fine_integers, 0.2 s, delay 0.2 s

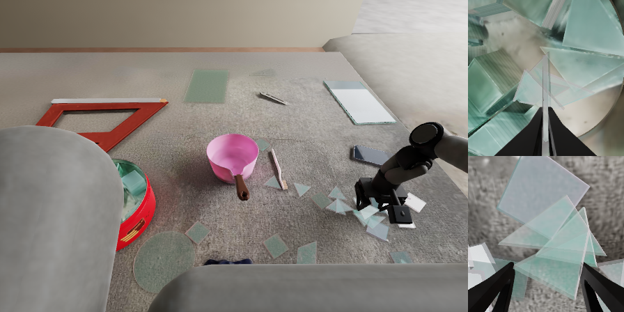R 422 -340 18, -7 0 -100, 4 100 0, 59. L 385 477 78, 17 -34 -92, -78 53 -34, 4. Base. Camera 62 59 603, 70 -1 -72, -1 -100 0
42163,-33974,1843,-648,-30697,53,5893,38508,47734,7827,-13917,27481,-6104,415,0,0,0

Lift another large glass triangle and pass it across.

41857,-33656,2100,-520,-30568,27,5314,37992,48523,8458,-13988,27309,-6054,2720,0,0,-1
